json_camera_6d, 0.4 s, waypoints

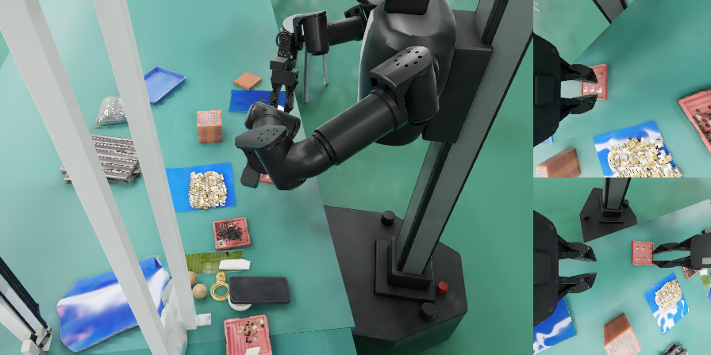R 46 -217 1573, -11 89 43, -95 -23 22, 24. L 9 -14 1457, 12 42 90, -95 -22 23, 25. Camera 1083, 0 -69 -73
{"right": {"position": [0.046, -0.217, 1.573], "rotation": [-0.298, 0.386, -0.873, -0.948, -0.230, 0.222], "gripper": 0.024}, "left": {"position": [0.009, -0.014, 1.457], "rotation": [-0.291, 0.883, -0.369, -0.949, -0.218, 0.227], "gripper": 0.025}}

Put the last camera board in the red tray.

{"right": {"position": [0.046, -0.217, 1.573], "rotation": [-0.297, 0.386, -0.874, -0.948, -0.231, 0.220], "gripper": 0.025}, "left": {"position": [0.035, -0.059, 1.432], "rotation": [-0.294, 0.884, -0.364, -0.949, -0.224, 0.223], "gripper": 0.025}}
